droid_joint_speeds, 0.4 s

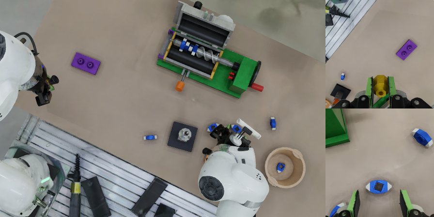R joints 15 -7 17 -150 -65 156 103, 439 -175 44, 57 -13 -81, -21 -98 1, 58. L joints 0 -44 -6 -129 -5 85 -139, 303 356 344, 0 0 -100, 72 70 0, 23. Camera 275 16 1325, 10 5 -99, 44 -90 0

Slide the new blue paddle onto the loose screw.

[-0.04, 0.12, -0.01, 0.06, -0.17, 0.02, 0.11, 0.34, 0.00, 0.00, 0.00, 0.00, 0.00, 0.00, 0.00, 1.00]
